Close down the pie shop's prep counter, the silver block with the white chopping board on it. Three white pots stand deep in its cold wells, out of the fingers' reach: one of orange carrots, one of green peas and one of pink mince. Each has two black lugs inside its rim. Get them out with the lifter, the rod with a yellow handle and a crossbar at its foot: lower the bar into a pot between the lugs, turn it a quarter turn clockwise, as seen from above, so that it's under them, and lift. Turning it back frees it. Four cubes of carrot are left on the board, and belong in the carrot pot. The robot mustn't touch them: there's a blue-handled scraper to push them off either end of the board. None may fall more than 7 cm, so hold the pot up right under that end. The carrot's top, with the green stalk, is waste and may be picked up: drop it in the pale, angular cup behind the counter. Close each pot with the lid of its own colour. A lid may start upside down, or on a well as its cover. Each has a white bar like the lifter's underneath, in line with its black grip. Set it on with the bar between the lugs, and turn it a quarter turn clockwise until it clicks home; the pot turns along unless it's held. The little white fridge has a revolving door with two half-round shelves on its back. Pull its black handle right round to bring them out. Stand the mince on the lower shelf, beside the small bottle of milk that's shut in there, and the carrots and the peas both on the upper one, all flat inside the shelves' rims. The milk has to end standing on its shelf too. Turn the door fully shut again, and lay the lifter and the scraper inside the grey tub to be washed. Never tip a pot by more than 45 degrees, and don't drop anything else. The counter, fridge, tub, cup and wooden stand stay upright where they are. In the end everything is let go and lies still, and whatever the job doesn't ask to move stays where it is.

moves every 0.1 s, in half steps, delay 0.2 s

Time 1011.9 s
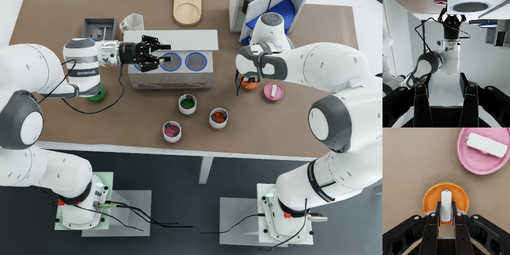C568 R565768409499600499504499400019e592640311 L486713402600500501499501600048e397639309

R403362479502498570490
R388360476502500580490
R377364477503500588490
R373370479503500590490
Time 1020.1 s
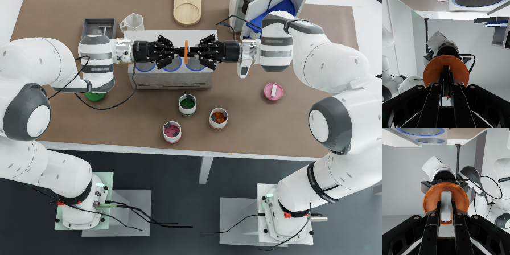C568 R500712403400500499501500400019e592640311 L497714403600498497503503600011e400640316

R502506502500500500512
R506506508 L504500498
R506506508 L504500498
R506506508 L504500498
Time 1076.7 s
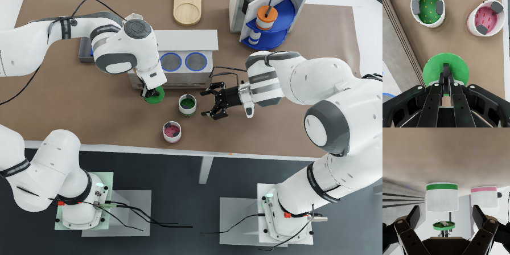C568 R510765378410543498501497400087e589641311 L467744379500600500470500405011e357656335

R487494513504500506500
R489494513504500506500
R489494511504500506500
R491498511
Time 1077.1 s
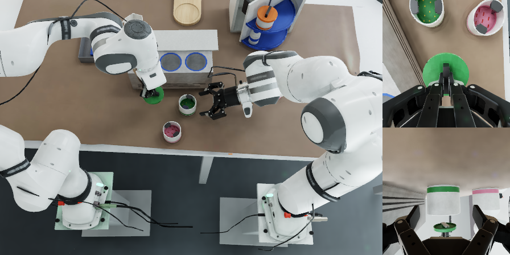C568 R509766378409542497502498400087e588642313 L467744379500600500469500405011e357656335

R494500506
R496502504
hold
hold
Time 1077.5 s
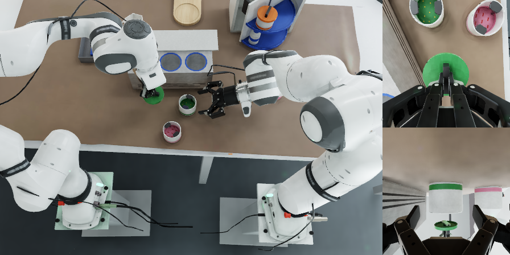C568 R508765379409541498502499400087e588642314 L467744379500600500469500405011e357656335

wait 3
R498502498 L513502509
R494504498 L527502519498500498490
R480512499 L574508532496500492490
R470520498 L619514543493500488490
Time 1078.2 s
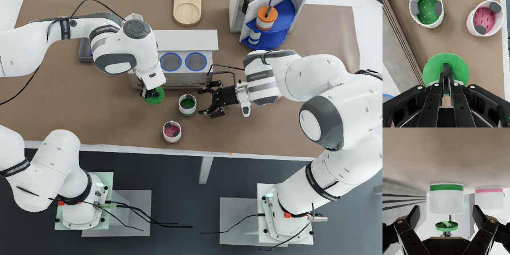C568 R507765380408540498502499400087e587642315 L467744379501600500469500405011e357656336

R460526498 L650522534495500486490
R456530498 L663528519497500490490
R456532500 L638534502502500496490
R458532502 L612540494506500500490
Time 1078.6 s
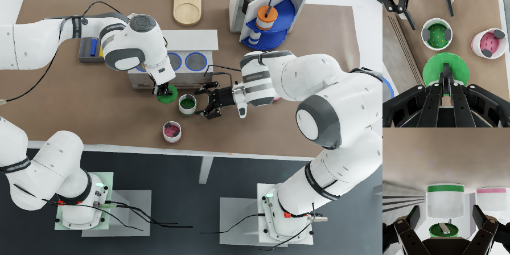C568 R503766379408539498501499400087e585643317 L482747381512599493469497405011e364657342

R468526504 L568534504508496502490
R478520505 L537528514508494504490
R490514505 L515514521506494504490
R498510504 L509504524506494504490
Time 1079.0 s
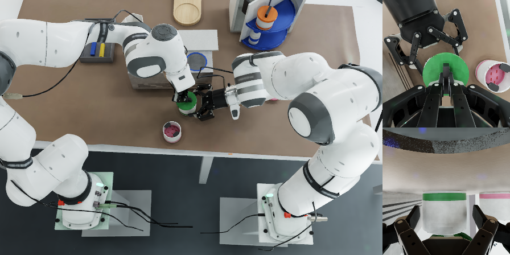C568 R497769379408538498502499400087e582645320 L498752377516598491466497406011e377656348

R500508504 L509500520506494504490
R500506504 L509498518506494504490
R500506504 L509498516506494504490
R500506502 L509498516506494506490
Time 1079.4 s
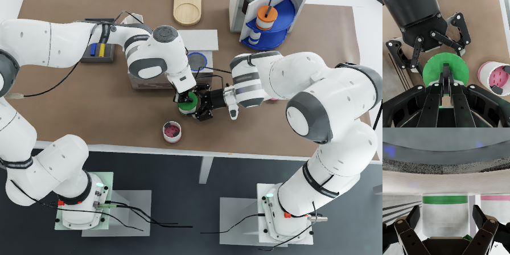C568 R496770379408539498502499400087e581645321 L499754377516598492467497406011e379655348

L509498516506496506490
L507498512506496506490
R500500500500500498460 L504498508504498504490
R500500500500500500460 L500500504
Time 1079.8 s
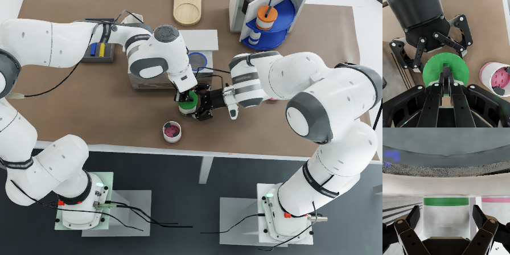C568 R496771379408540498502499400087e581645321 L499754379516599493468498405011e380654347

R500498500500500500460
R500498500500500500460
R500498500500500500460
R500498500500500500460
